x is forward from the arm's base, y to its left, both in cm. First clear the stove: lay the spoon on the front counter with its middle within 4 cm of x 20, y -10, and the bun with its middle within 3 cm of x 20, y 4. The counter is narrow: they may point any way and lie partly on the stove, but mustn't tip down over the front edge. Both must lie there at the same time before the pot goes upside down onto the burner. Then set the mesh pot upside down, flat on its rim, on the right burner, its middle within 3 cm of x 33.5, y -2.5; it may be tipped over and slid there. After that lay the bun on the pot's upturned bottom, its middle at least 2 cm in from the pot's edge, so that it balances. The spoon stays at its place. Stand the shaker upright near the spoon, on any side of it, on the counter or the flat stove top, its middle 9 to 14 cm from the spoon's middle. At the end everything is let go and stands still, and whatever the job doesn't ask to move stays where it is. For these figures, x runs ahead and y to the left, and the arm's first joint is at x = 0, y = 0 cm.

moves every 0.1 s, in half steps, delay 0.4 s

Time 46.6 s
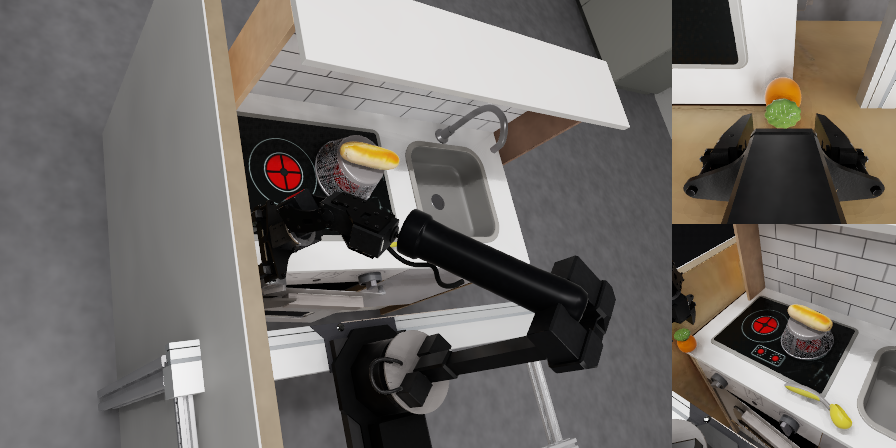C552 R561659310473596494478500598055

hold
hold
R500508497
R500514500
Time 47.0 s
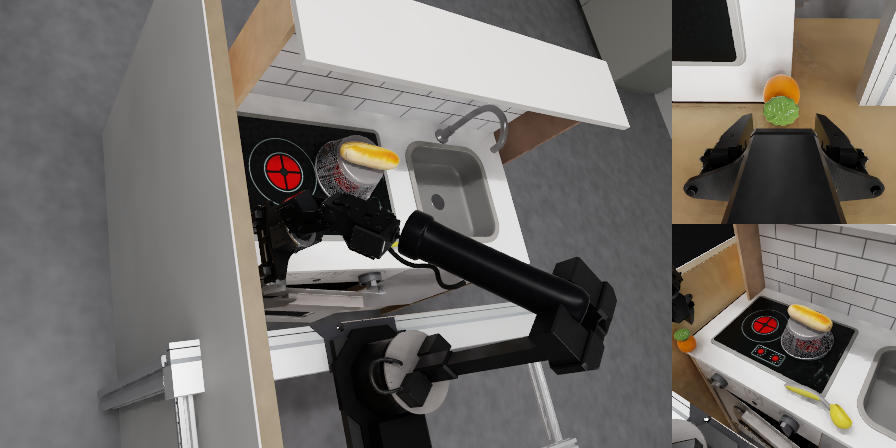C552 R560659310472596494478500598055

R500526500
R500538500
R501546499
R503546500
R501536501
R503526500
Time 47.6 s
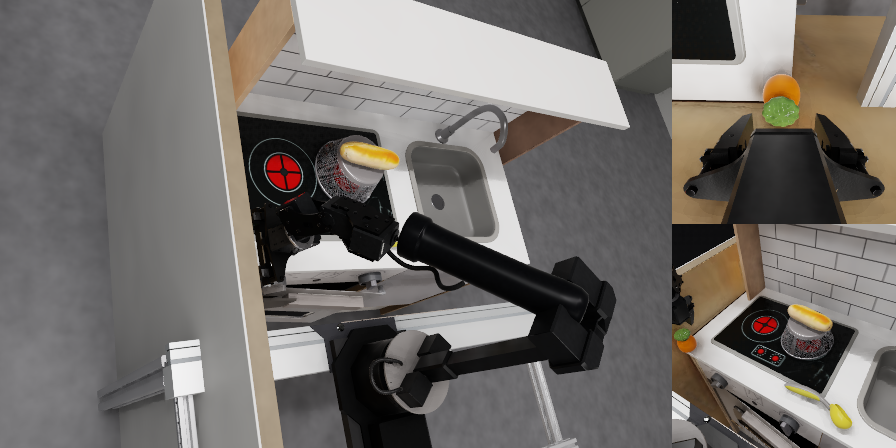C552 R560662310470595495478498597055

R501514499500500497460
R501506501501500499460
R499504501500500500460
R500506500500500500463
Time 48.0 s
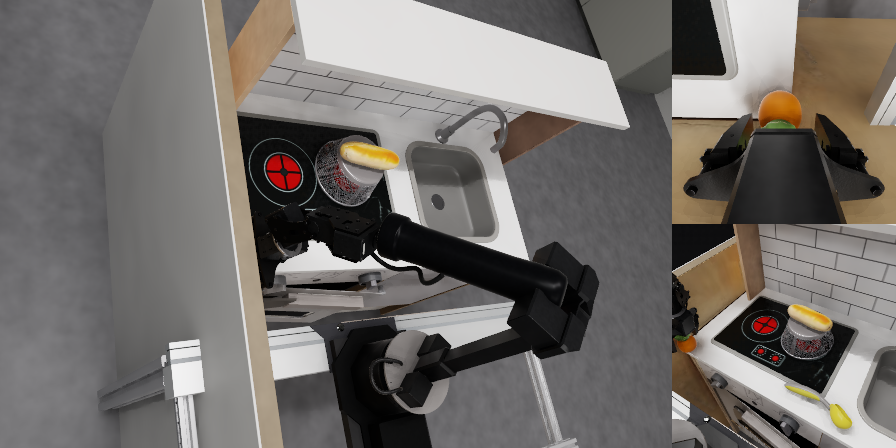C552 R560668310471596494477499597055

R501504501501500499463
R501504501501500499463
R503498503
R505490507
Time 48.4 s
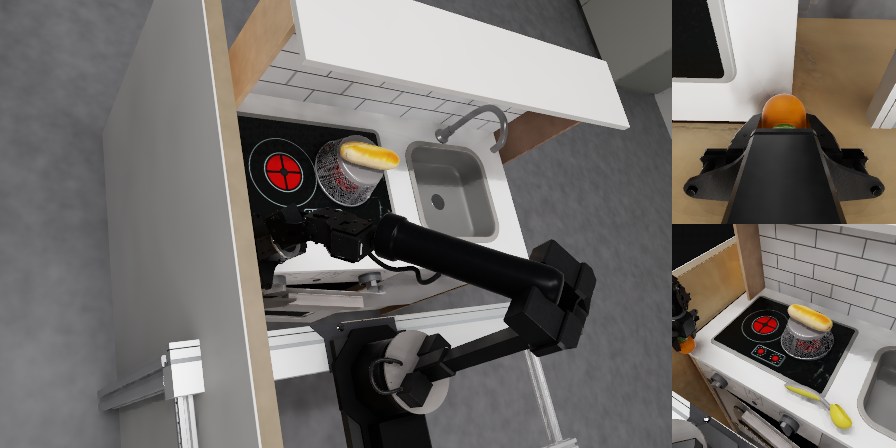C552 R560669309471596494477499597038

R510482509
R512472514
R513472512
R509474514
R506484511
R503492508
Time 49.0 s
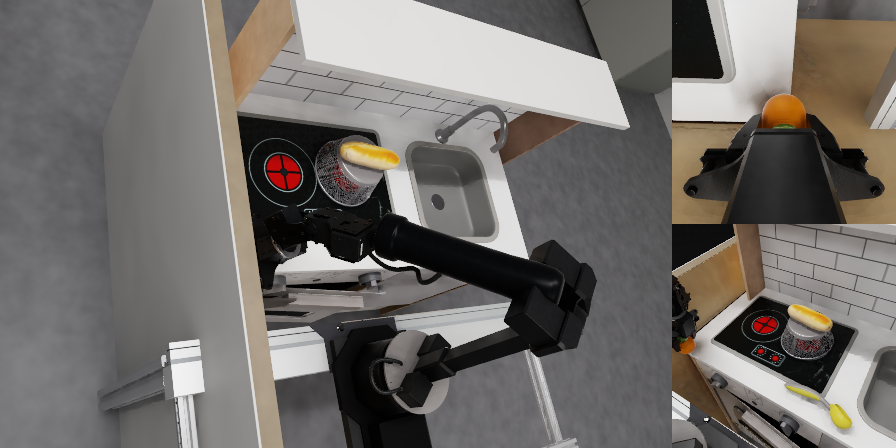C552 R561668309473596493476500597038

R502494507
R502492507
R502492507
R502492507
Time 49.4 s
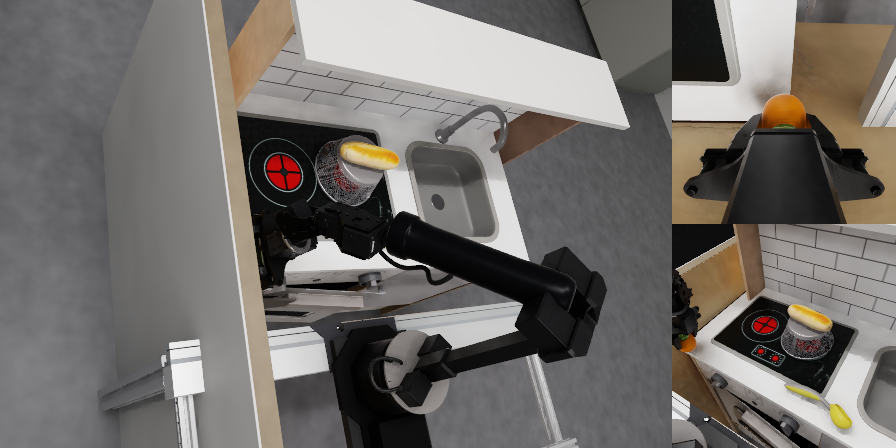C552 R563666310473596493476501597038

R500494506
R500498503
hold
hold
hold
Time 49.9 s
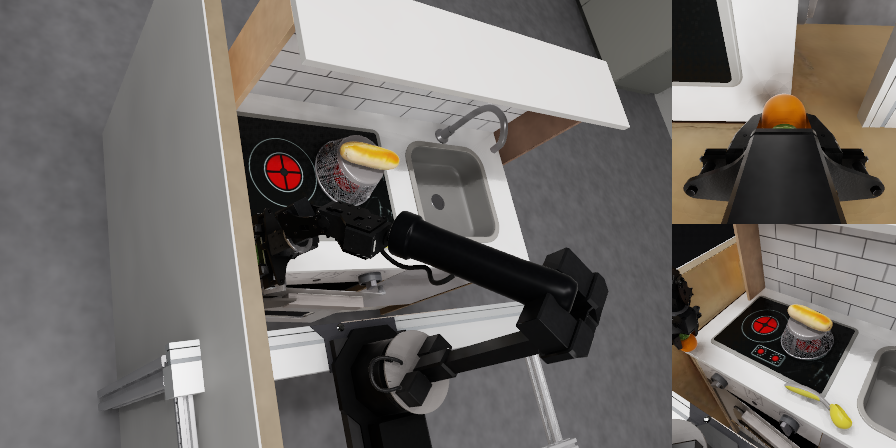C552 R563665310473596493476500597038

R516500504
R529500507
R551502512
R568504511
R566504511496506499490
R563502511497506500490
R568504511
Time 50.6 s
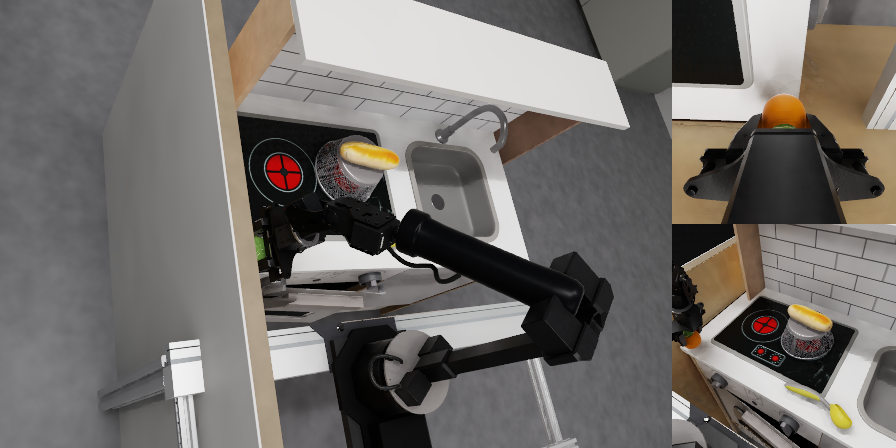C552 R567664313472596495474497597038

R574504514496506502490
R574504514496506502490
R574504514497508500490
R571504511497508500490
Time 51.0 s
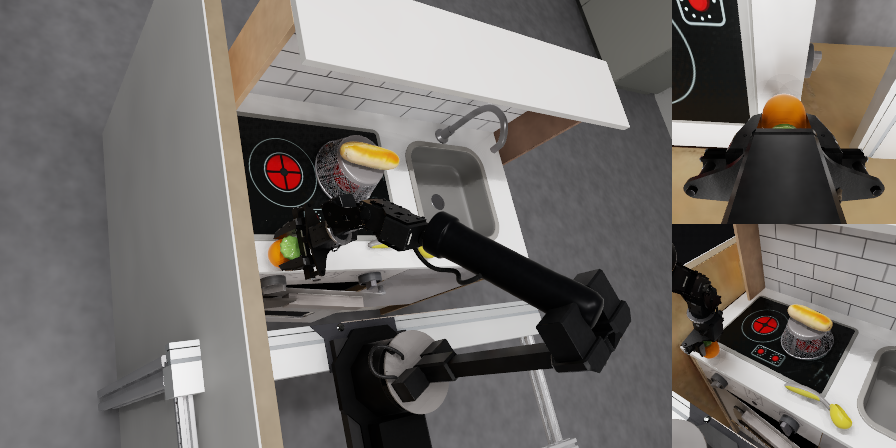C552 R581665317473596495474497596038

R544504505497506500490
R540506504
R541508502
R543508504
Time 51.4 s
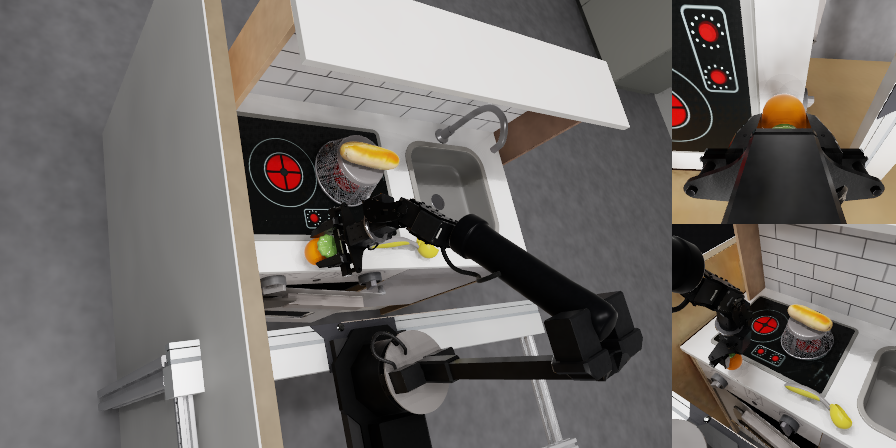C552 R594665320473596495475498597038

R534508501
R524508498
R515512498
R513516498
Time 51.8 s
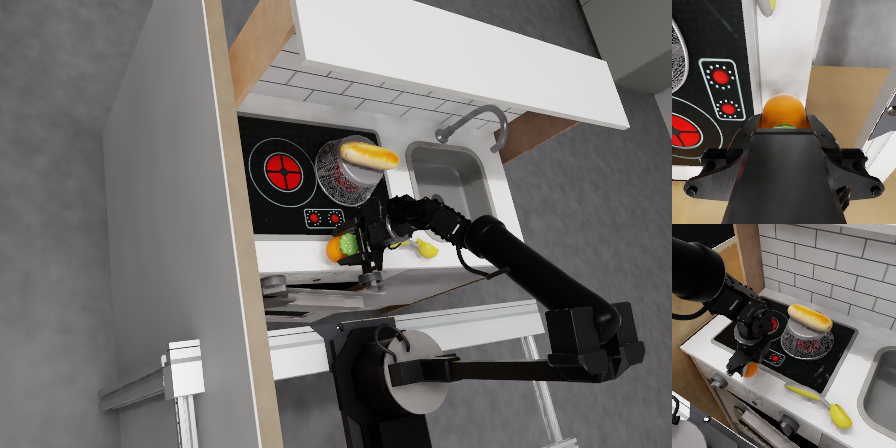C552 R603665322472596496477497597038

R511518497
R510518495
R507516495
R504516496
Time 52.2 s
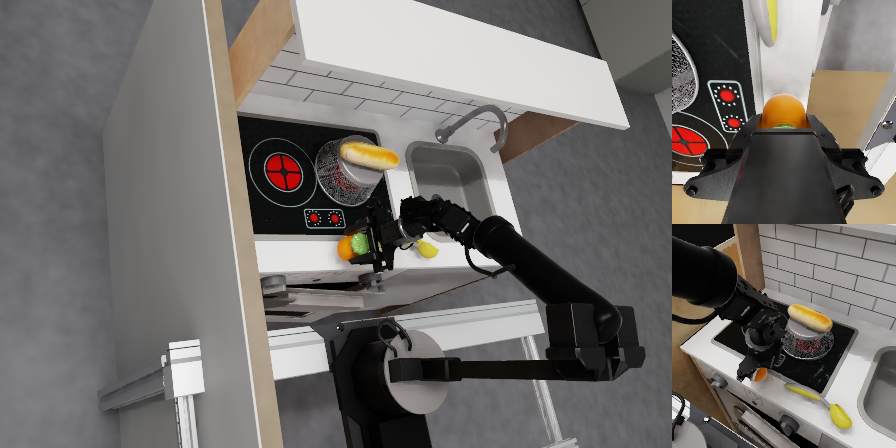C552 R607666323472596496477497597038

R501518496
R500514494499500501519
R500508494499502501519
R498508493497502500515
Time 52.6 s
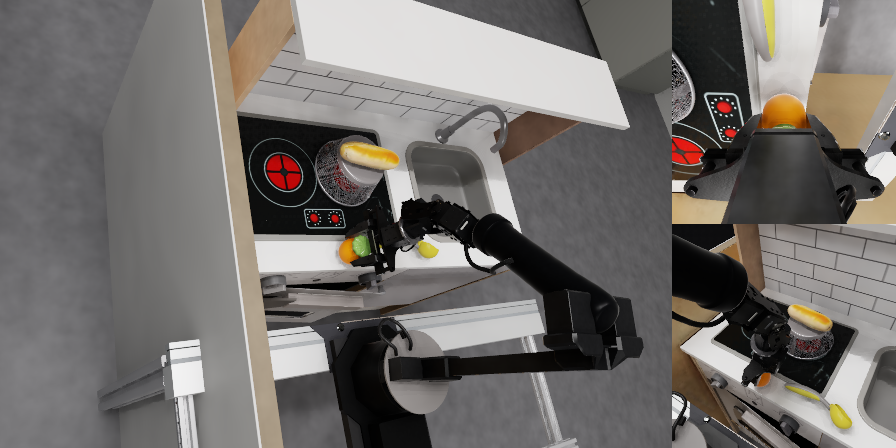C552 R609668324473596496476498597038

R498506496
R498506493
R497506494
R498506496
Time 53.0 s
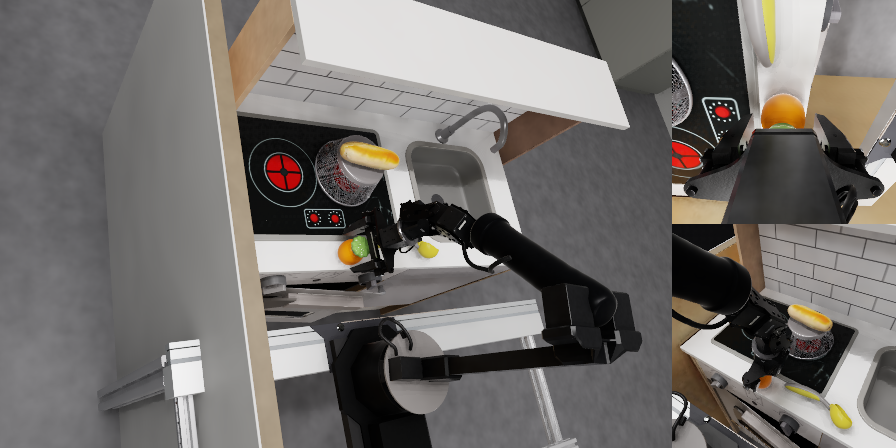C552 R609669323473596496475497597055

R500504497
hold
hold
hold
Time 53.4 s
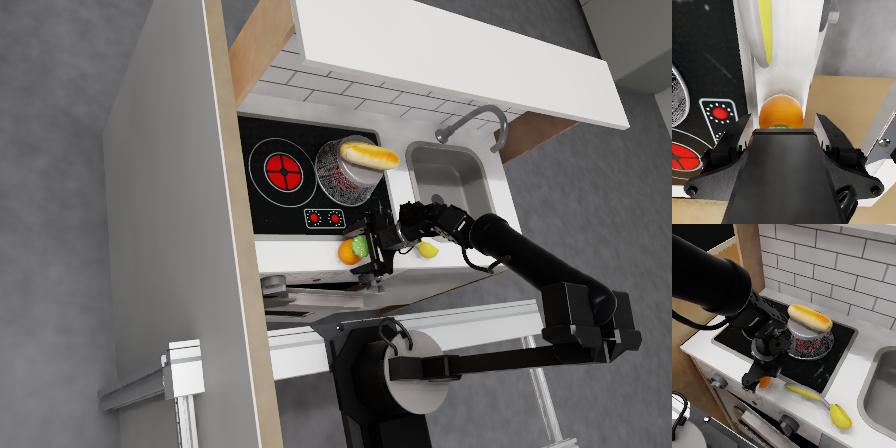C552 R609669323473596495476498597055

R499492504503500503500
R498486509506500503500
R498464509507500501500
R498444511509500502500
R493426507507500501500
R492414503506498500500
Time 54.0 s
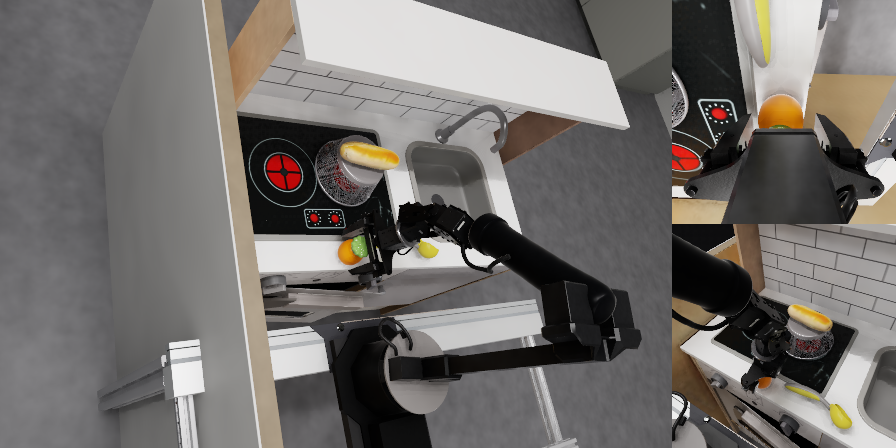C552 R609669323472596495477498597055

R490430499506496500500
R492448500506496497500
R496474499
R497486500
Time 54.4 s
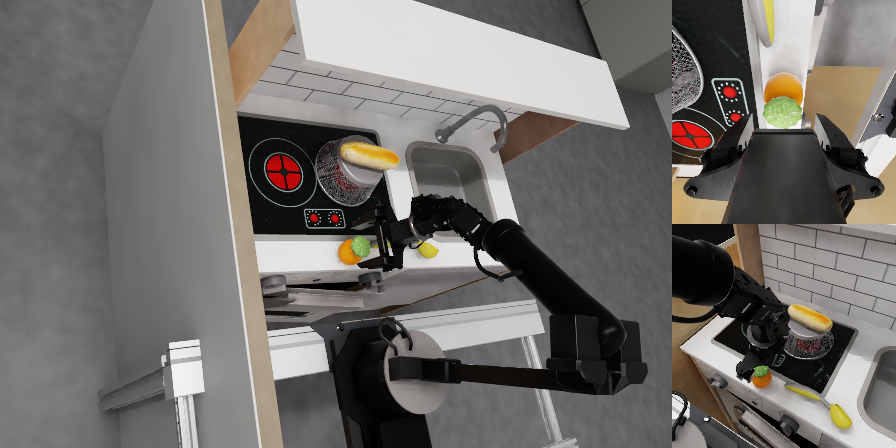C552 R607659323470595497479497598055

R500492500
R500494503
R501494501
R501494501
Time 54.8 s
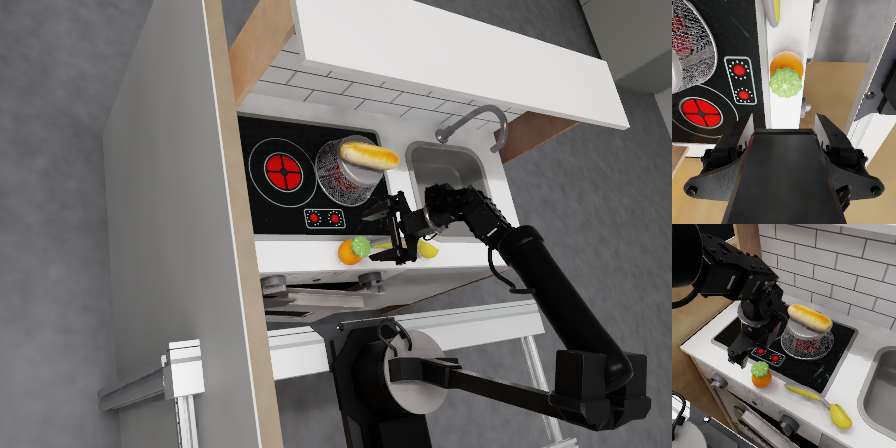C552 R606652323470595498478495597055

hold
hold
hold
hold
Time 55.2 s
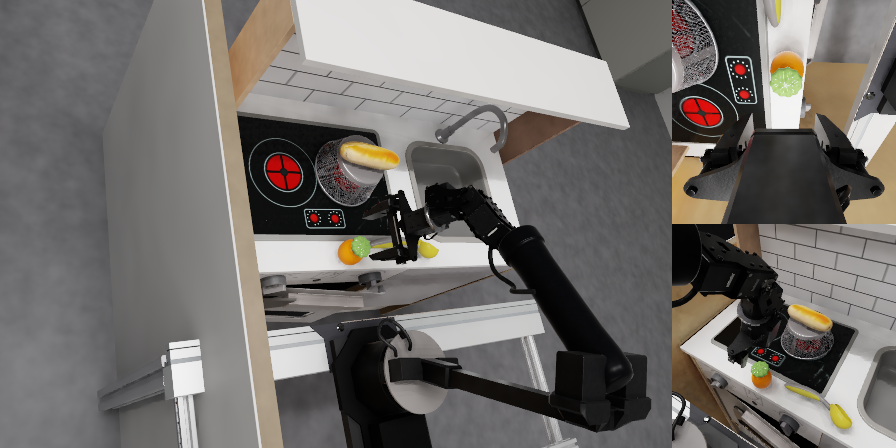C552 R606651323470596498477495597055

hold
hold
hold
hold
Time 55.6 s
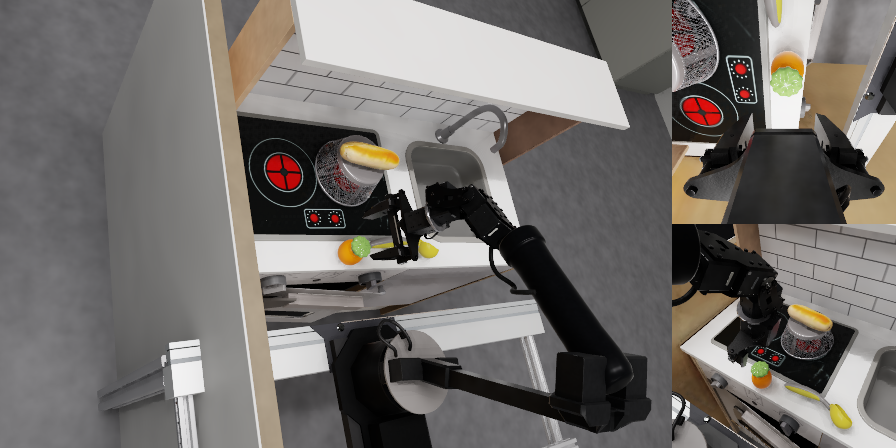C552 R606651323471596498477495597055

hold
hold
hold
hold
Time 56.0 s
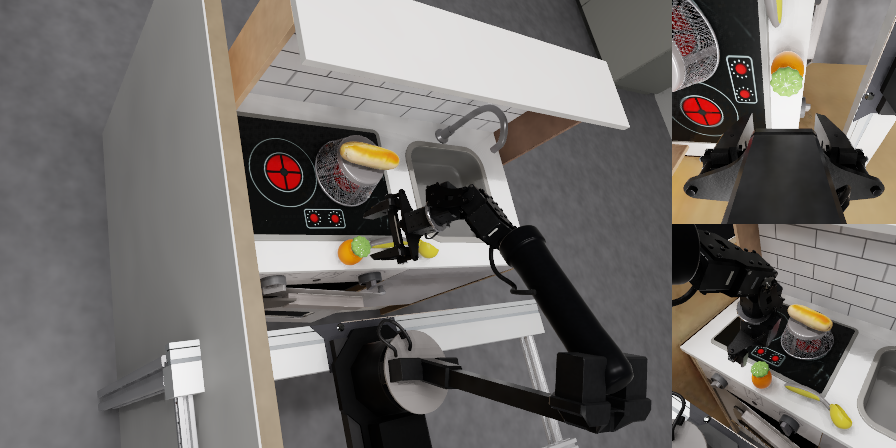C552 R606651323471596498477494597055

hold
hold
hold
hold
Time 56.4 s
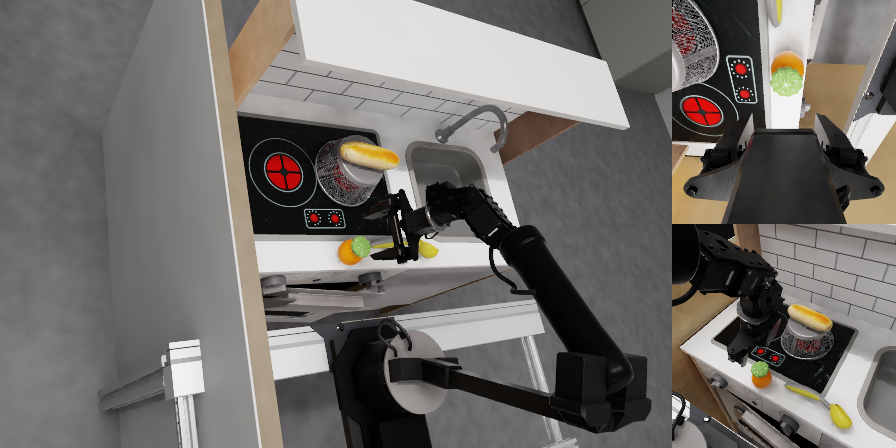C552 R606651323471596498477495597055

done
